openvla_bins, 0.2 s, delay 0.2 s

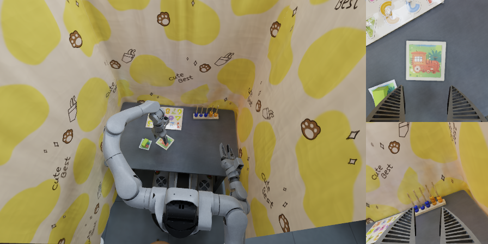R 283 163 1295, -8 -73 68, 90 23 37, 47. L -164 137 1431, -3 55 84, 84 47 -28, 83. Camera 1384, 2 -54 -84

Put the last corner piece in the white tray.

128 128 128 128 128 128 101 129 128 128 128 128 128 178
